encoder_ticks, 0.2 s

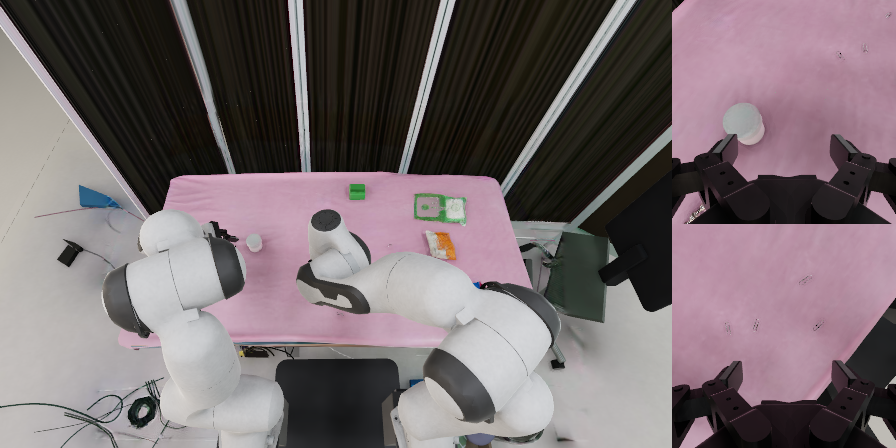R joints 19 -7 20 -145 4 138 48, 351 32 177, 0 0 -100, -85 -53 0, 85. L joints -6 13 29 -138 -67 128 103, 482 329 109, 29 -58 -76, -93 -34 -10, 85. Camera -104 24 1199, 54 -2 -84, -1 -100 2
2259,1963,2281,397,2095,3621,2598,85,1981,2196,2380,477,1284,3501,3217,85

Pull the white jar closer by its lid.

2267,2023,2298,436,2064,3640,2604,85,2020,2271,2368,524,1203,3432,3271,85
